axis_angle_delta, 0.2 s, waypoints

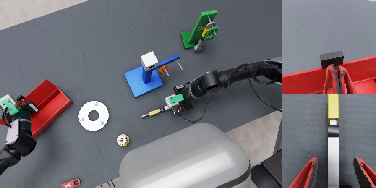R 289 -153 51, 3 50 -87, 100 -4 1, 41. L 521 411 146, 81 12 -58, 14 -99 0, 4. Camera 204 34 919, 21 -9 -97, -39 -92 0

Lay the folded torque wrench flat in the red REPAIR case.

right position: -0.3 1.4 -2.4; rotation: 0.31 0.94 0.14 0.7; gripper: 4.0
left rotation: 0.75 -0.25 0.61 0.1; gripper: 0.4
